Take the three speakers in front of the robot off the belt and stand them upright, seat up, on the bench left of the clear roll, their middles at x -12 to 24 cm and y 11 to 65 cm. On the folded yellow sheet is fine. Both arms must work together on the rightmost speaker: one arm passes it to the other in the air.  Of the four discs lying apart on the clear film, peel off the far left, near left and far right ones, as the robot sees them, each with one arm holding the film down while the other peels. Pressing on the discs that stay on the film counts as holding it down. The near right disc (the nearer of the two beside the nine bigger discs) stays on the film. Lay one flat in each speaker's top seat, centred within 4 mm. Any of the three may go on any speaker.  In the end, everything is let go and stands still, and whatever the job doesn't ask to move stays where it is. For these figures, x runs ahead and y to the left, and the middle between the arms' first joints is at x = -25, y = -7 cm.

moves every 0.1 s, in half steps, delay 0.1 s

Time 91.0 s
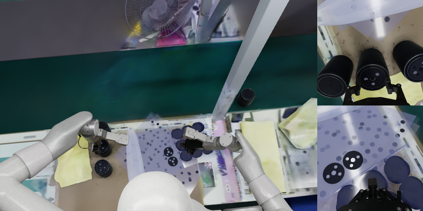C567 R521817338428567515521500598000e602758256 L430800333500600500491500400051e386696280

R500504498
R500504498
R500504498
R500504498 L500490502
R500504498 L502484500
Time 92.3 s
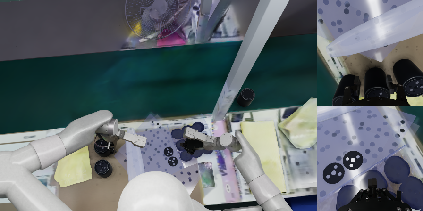C567 R521817338428567515521500598000e602758256 L449796332500600501482501402054e394695289

R500504498 L576512496498512498500
R500504498 L550510497498508500500
R500504498 L548510496500506500500e527522523
R500504498 L560514497500508500500e535526528
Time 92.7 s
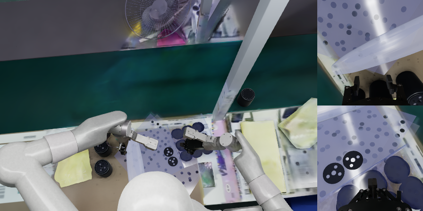C567 R521817338428567515521500598000e602758256 L461798332500600500477500403054e401698295

R500504498 L574518494498510500500
R500504498 L550512497500506500500
R500504498 L550512497500506498500
R500504498 L562514497500508500500
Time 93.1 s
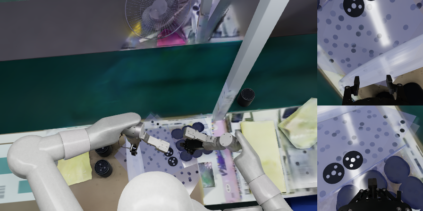C567 R521817338428567515521500598000e602758256 L473800331500600501472500404054e409702301

R500504498 L574516494500510500500
R500504498 L550512497500508500500
R500504498 L548514496498506500500
R500504498 L560518497498508500500
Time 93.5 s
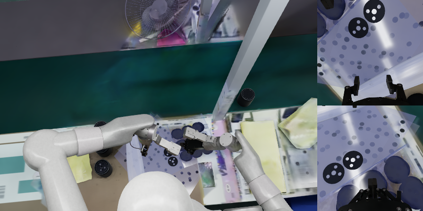C567 R521817338428567515521500598000e602758256 L484803331500600501466501406054e418705305

R500504498 L574520494498510500500
R500504498 L548512494500506500500
R500504498 L538518496
R500504498 L536526500500502500500
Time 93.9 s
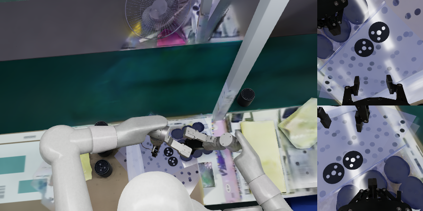C567 R521817338428567515521500598000e602758256 L495806331500600500462500407054e428708308

R500504498 L538526496
R500504498 L528520497
R500504498 L522516497500502500500e516524501
R500504498 L516512499e510522499
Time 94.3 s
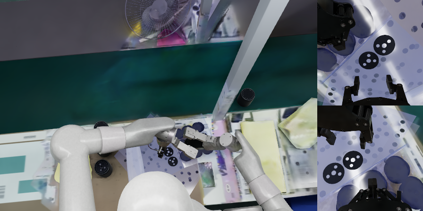C567 R521817338428567515521500598000e602758256 L502811330500600500461500408054e434712309

R500504498 L514512495
R500504498 L512512499
R500504498 L512512501
R500504498 L512512501
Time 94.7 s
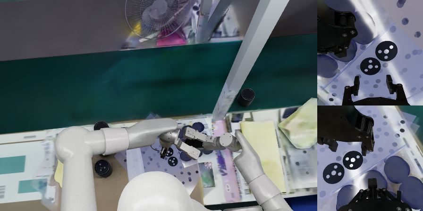C567 R521817338428567515521500598000e602758256 L504813330500600500461500408054e436715309

R500504498 L510512499
R500504498 L508510498
R500504498 L504506498
R500504498
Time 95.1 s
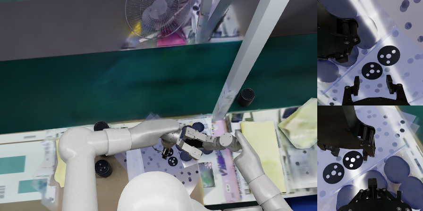C567 R521817338428567515521500598000e602758256 L506815330500600500461500408054e438717309

R500504498
R500504498
R500504498
R500504498
R500504498
R500504498
R500504498 L500510500
R500504498 L502520500
R500504498 L502526498
R500504498 L502528498
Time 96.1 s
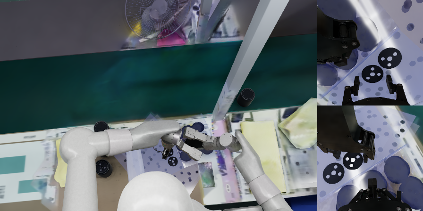C567 R521817338428567515521500598000e602758256 L506818330500600500461500408054e439718309

R500504498 L500520500
R500504498 L500510500
R500504498 Le494512496
R500504498 Le494512496
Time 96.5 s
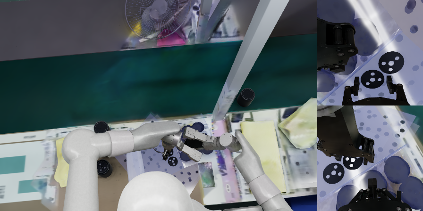C567 R521817338428567515521500598000e602758256 L507821330500600500460500408054e440720309

R502504498 L498502500500500498485
R500504498 L498502500500500500485
R500504498 L500502502500500500489
R502504498 L498500500500498500494
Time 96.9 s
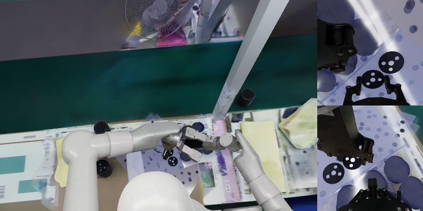C567 R521817338428567515521500598000e602758256 L507820330500600500460501408046e439721308

R502504498 L498498500500498500494
R502504498 L498498500500500500494
R500504498 L498492500500500500504
R500504498 L498488500
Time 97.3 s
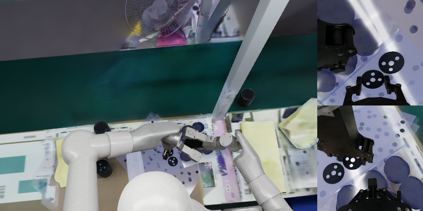C567 R521817338428567515521500598000e602758256 L507820330500600501460501408046e439721308

R502504498 L494478502
R502504498 L490468503
R500504498 L482450509
R500504498 L473436511500496500500
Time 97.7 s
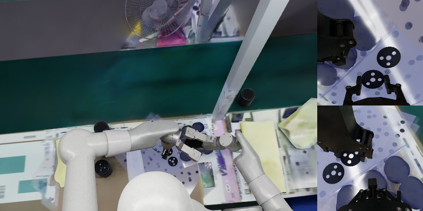C567 R521817338428567515521500598000e602758256 L505815330500600500459500409046e436718309

R502504498 L477448511
R502504498 L463462514500494500500
R500504498 L445466515498492500500
R500504498 L445468521500490500500
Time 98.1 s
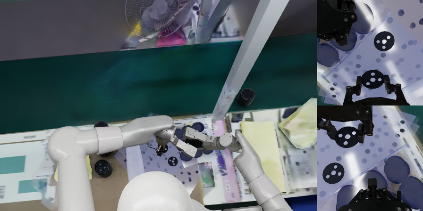C567 R521817338428567515521500598000e602758256 L498806332500600500462500407046e430712309

R502504498 L445476519500490500500
R502504498 L437480519500490500500
R500504498 L431482522500488500500
R500504498 L431484520500488500500
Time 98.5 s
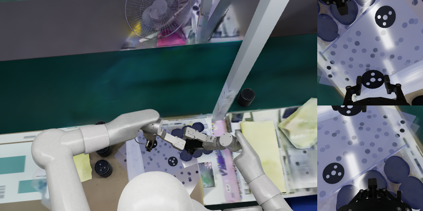C567 R521817338428567515521500598000e602758256 L486802336500600500469500405046e420708306

R502504498 L431484520500488500500
R502504498 L431484520500488500500
R500502498 L431484520500488500500
R500500498 L431484520500488500500
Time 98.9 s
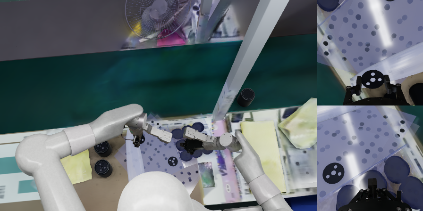C567 R521817338428567515521500598000e602758256 L472799340500600500476500403046e411705302

R502498498 L431484520500490500500
R502490496 L431484522500490500500
R504484496 L429484524500488500500e471474478
R504480500 L429484524500486500500e473474479
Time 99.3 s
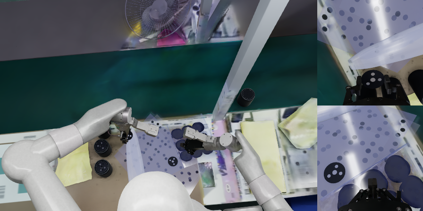C567 R521817337428568515521500598000e603758256 L459796344500600500483500401046e403702297

R510472501502500500540 L427486524502488500500
R514464499502500500540 L429490522500488500500
R516462497500500500540 L429492522500488500500
R510476499500500500540 L457494516500492500500
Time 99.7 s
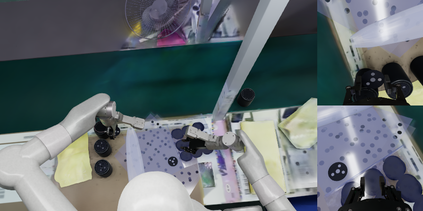C567 R523811337428568515521500598035e605756255 L445794348500600500491500400046e398699293

R508480498502500500530 L463498512500492500500
R508478496500500502517 L463498512500494500500e496486494
R510478499500500500505 L457498512500492500500e494484494
R508482500 L465496512
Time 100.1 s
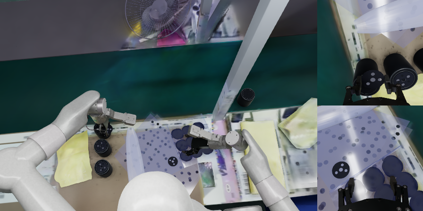C567 R525807336428568515521501598070e607754254 L437794351500600500496500400046e396698291

R506484498 L474498509500496500500
R506488498 L480498505500496500500
R504490498 L482498505
R504490500 L484498505500496500500
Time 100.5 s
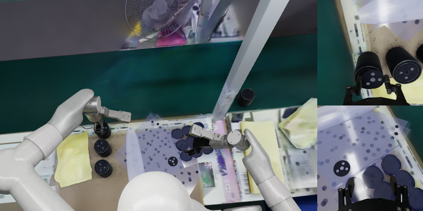C567 R526805336428568516522500598070e608753254 L432794352500600500498500400046e396697290

R504488500 L484498505
R504488500 L484498505e502486500
R502488498 L484500505500496500500e504484502
R502492500 L490496505
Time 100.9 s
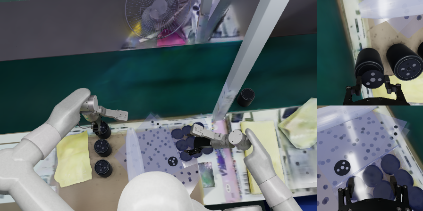C567 R527804336428568516522500598070e609752253 L429795353500600500500500400046e395696290

R500496500 L498496502
R500496500
R500496500
R500496502
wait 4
L500506500
L500510502
L500516502
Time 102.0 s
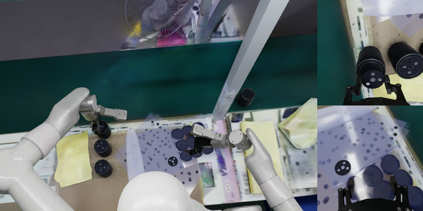C567 R527803336428568516521500598070e609752253 L428794354500600500501500400045e396695290

L502518502
L502518502
L500514502
L500514500
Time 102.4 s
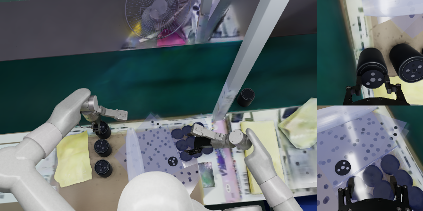C567 R527803336428568516521500598070e609752253 L428797354500600500501500400045e397697291

L500514500
L500512500
L500508500e506494504
L500504500e506492504
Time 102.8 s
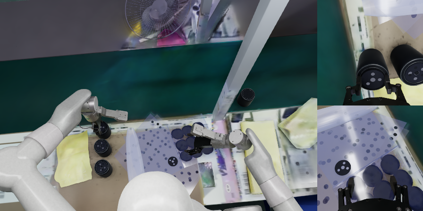C567 R527803336428568516521500598070e609752253 L429800354500600500501500400045e397698292

hold
hold
hold
hold
L500500500500500500514
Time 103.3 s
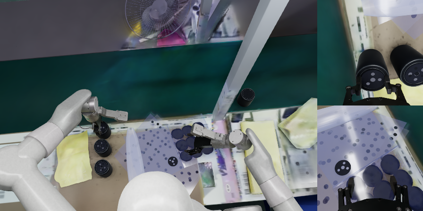C567 R527803336428568516521500598070e609752253 L428800354500600500501500400045e398697292

L500500500500500500508
hold
hold
hold
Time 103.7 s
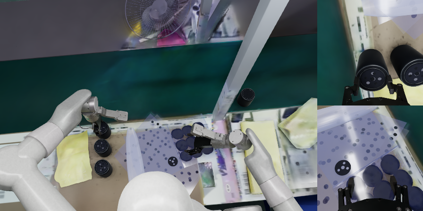C567 R527803336428568516521500598070e609752253 L428800354500600500501500400054e398697292

hold
L500494500
L500488500
L500470500500500500517
L500456498500500500517
L500458500502500500511
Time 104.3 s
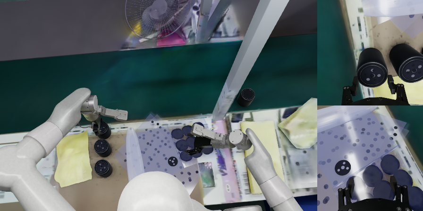C567 R527803336428568516521500598070e609752253 L428796354500600500500500400063e397695292

L500466500
L498482500
L500494502
hold
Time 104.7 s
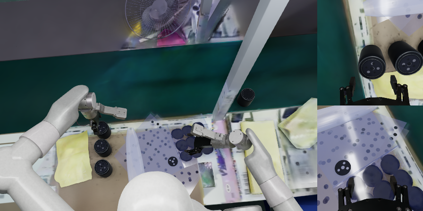C567 R527803336428568516521500598070e609752253 L429790355500600501500501400070e396692290

hold
hold
hold
hold
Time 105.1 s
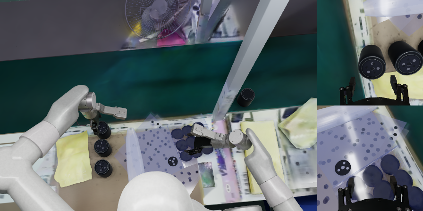C567 R527803336428568516521500598070e609752253 L429790355500600501500501400070e396692290

hold
hold
hold
hold
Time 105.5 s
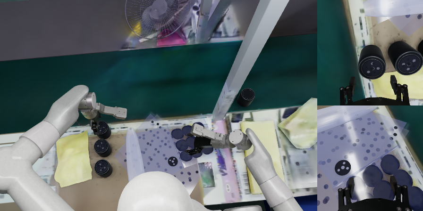C567 R527803336428568516521500598070e609752253 L429790355500600501500501400070e396692290

hold
hold
hold
hold
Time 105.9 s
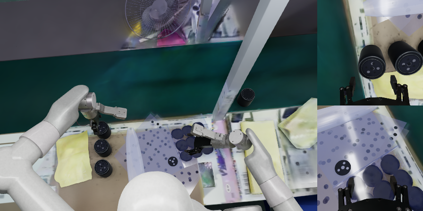C567 R527803336428568516521500598070e609752253 L429790355500600501500501400070e396692290

done
